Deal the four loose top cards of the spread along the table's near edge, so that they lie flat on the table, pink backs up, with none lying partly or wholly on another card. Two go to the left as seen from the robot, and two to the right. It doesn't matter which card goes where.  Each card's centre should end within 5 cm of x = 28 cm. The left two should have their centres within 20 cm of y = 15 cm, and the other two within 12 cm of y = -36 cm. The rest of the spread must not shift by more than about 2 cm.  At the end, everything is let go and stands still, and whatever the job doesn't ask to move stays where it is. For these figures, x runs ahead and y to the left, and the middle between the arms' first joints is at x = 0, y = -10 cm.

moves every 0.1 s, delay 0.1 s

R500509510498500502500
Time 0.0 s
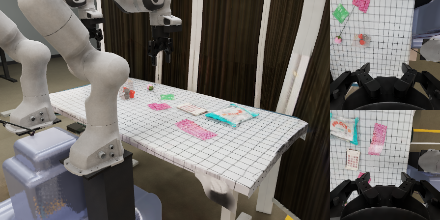C521 R497557533502600498438500422085e422470443 L400553613503600502436504423085e324471519

R499517520496500503500
R500524529495500504500
R501522530496501504500
R500520527496501504500
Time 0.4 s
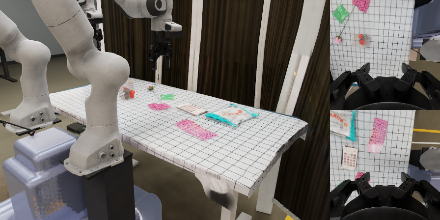C521 R497564541497600493438493422085e429466453 L400553613503600502436504423085e324471519

R500521528495500504500
R499523529495500505500
R500522529496501505500
R501521527496501504500
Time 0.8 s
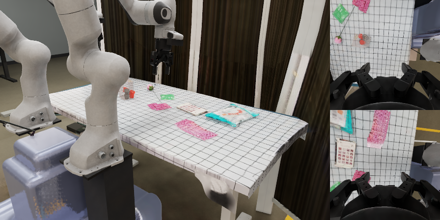C521 R496574552491599486439483423085e441463468 L400553613503600502436504423085e324471519

R499521527495500504500
R499522528495500504500
R500522528495501504500
R500521528495501504500
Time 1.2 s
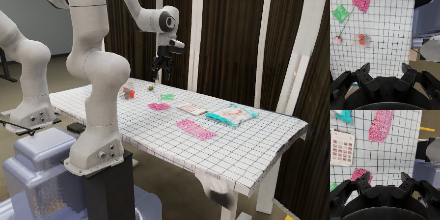C521 R496583563485597480439475424085e452465484 L400553613503600502436504423085e324471519

R499521528495500505500
R500522528495500505500
R500522528495501505500
R500522528495501504500
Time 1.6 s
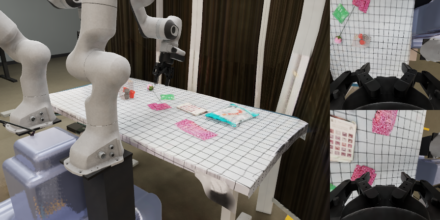C521 R496593574479594473441466427085e461471499 L400553613503600502436504423085e324471519

R499521528495500504500
R500512516497500502500
R501510514
R501509513
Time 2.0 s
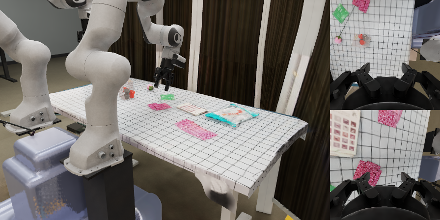C521 R495601583474591468443459429085e468479511 L400553613503600502436504423085e324471519

R499513516
R500514514
R501509511
R501506509
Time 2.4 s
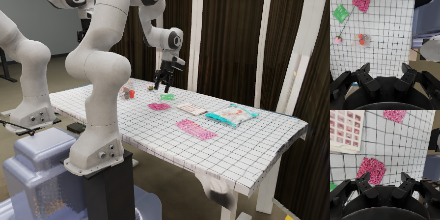C521 R495605588475591468442459429085e470483515 L400553613503600502436504423085e324471519

R500506507
R500504504
R501503505
R501504505
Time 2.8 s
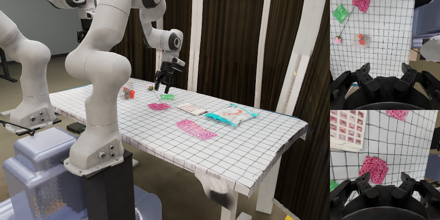C521 R495607591475591469442460429085e471485517 L400553613503600502436504423085e324471519

R500506507
R500506506
R500503505
R501501502
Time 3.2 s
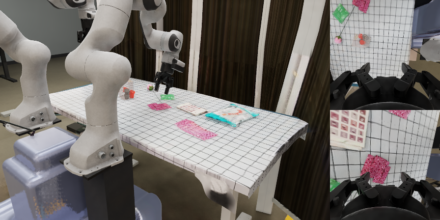C521 R495609593475591469442459429085e471487518 L400553613503600502436504423085e324471519

hold
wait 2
R497503499
R494504497
R483511493
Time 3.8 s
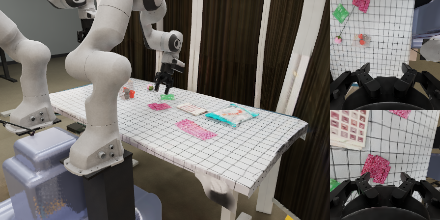C521 R495609593475591468442459429085e471487519 L400553613503600502436504423085e324471519

R475515489
R470518486
R472517487
R477518489
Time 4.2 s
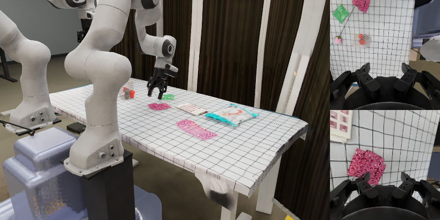C521 R485616588475591468443459429085e469485518 L400553613503600502436504423085e324471519

R480520491
R487521494
R494521498
R500515495 L511507497499500501500
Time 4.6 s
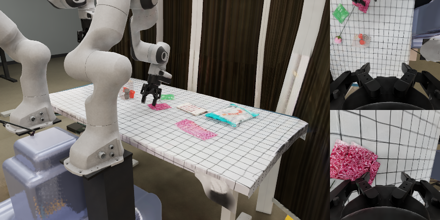C521 R478624585475591468442459429085e468485519 L400553613503600502436504423085e325471519

R501511489 L521513493497500502500
R503505477 L531518491496500503500
R504500468 L531517493496500504500
R504499463 L530516493496500503500
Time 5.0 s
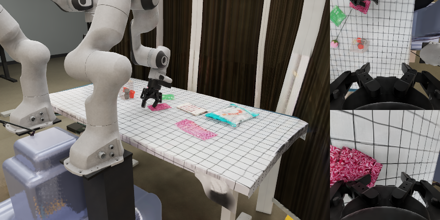C521 R478628579475591468442459429085e468485518 L408558610499600498436498423085e329468525

R503500464 L530517491496499503500
R503501465 L530518491496499503500
R503501464 L530517491496500503500
R504500464 L531517492496500503500
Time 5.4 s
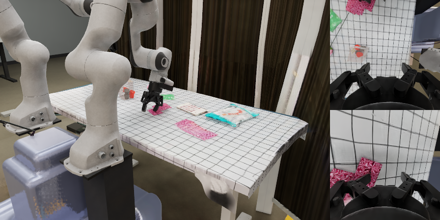C521 R480627564475591468442459429085e467479511 L420566606494600493436491423085e339464535

R503500464 L530517492496500503500
R504501465 L530517491495500503500
R504501464 L530517492495499503500
R505500464 L530517492496499504500
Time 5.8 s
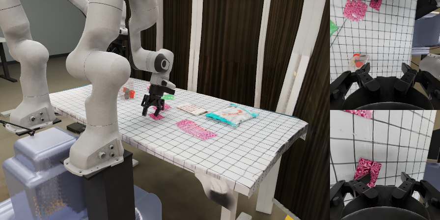C521 R482627549475591468442459429085e465475504 L432573602490599486437483424085e350463546

R506500464 L530517491496500504500
R507500465 L530516491496500504500
R507501465 L529516492496500503500
R507501465 L529517492496500503500
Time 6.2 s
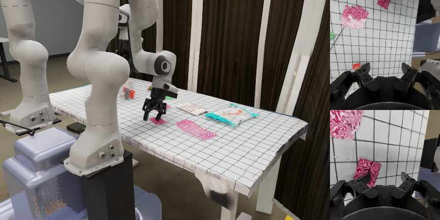C521 R484627535474591468442459429085e464472498 L444581599485597480438475425085e362465556

R508500465 L530517491496500504500
R509500465 L530517492496500504500
R509500464 L530516493496500504500
R509501465 L529516492496500504500
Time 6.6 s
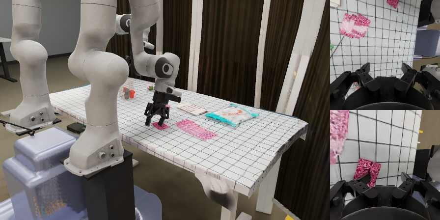C521 R488627520474591468442459429085e463469492 L457588595480595475440468427085e375470565

R508500465 L529516491496500504500
R508500468 L530517492496500504500
R507500470 L529517492496500504500
R505494482 L530517493
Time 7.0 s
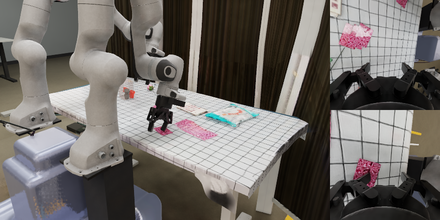C521 R491627507474591468442459429085e463467486 L469595591475592469441460429085e386478573

R502488491 L530517492
R500489499 L518509495
R500487501 L515508496
R501487504 L515508498
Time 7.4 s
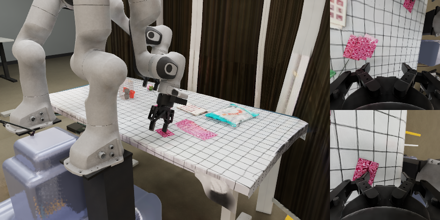C521 R492623503475591468442460429085e459466481 L478601588474591468442459430085e395486576

R501484505 L517511495
R501486506 L515511495
R501490506 L511506498
R502491507 L509504499
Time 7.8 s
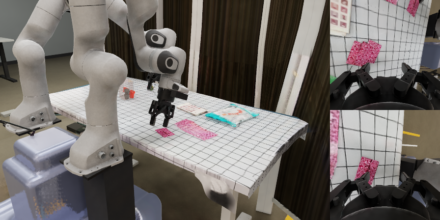C521 R493618505475592468442460429085e456465478 L484605586474591468442459430085e399490577

R501492506 L507505498
R499496503 L505503498
R500496503 L504502499
R500495504 L505502499
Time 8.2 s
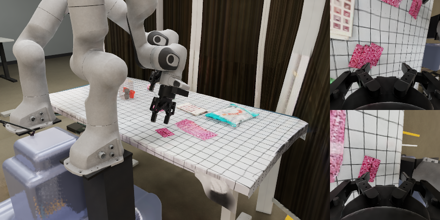C521 R494615507475591468442460429085e454464477 L487607585474591468442459430085e401493578

R501493505 L506504499
R500494505 L507505498
R500496503 L504503499
R499498501
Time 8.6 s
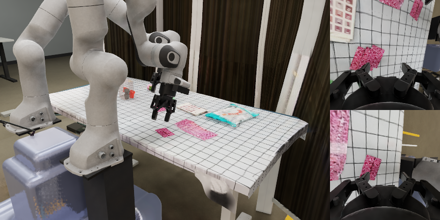C521 R495613509475591468442460429085e453464477 L489608585474591468442459430085e403494578

hold
hold
hold
hold
hold
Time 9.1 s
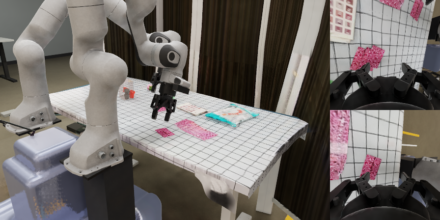C521 R495613509475591468442459429085e453464477 L489608585474591468442459430085e403495578

hold
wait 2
L496511493
L491521486
L489530481
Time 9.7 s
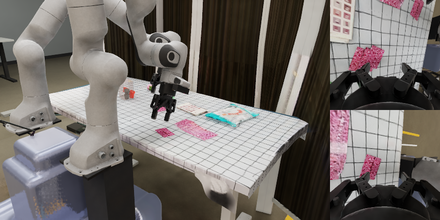C521 R495613509475591468442460429085e453464476 L488610583473591468442458430085e403495578

L490529481
L494524488
L496521493
L497518498
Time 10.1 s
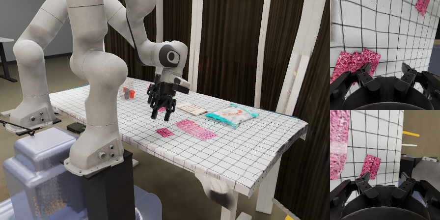C521 R495613509475591468442460429085e453464476 L485622577473591468442459430085e405496577

L496516499
L484511499
L475505499
L466499500
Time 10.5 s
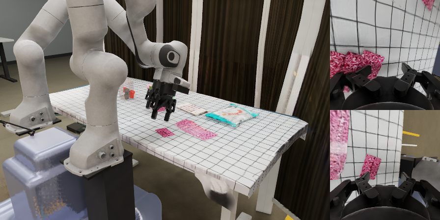C521 R495613509475591468442460429085e453464476 L481627576473591468442458430085e405497577

L465498499
L463501498
L464501498
L464500498
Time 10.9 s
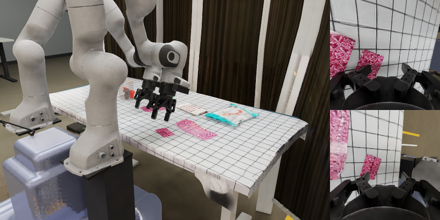C521 R495613509475591468442460429085e453464476 L466627577473591468442458430085e398489576

L464499498
L463500498
L464501498
L464500500
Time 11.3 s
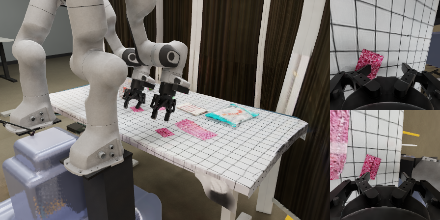C521 R495613509475591468442460429085e453464476 L451627576473591468442458430085e391482574

L464500500
R499500514 L464500502
R498499528 L464500503
R497498538 L464500505
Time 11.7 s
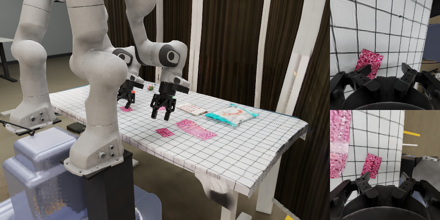C521 R495613512475592469442460429085e453464477 L437627577473591468442458430085e384477572

R497498536 L464500506
R499498534 L465501507
R498498535 L465501508
R497499536 L465501509
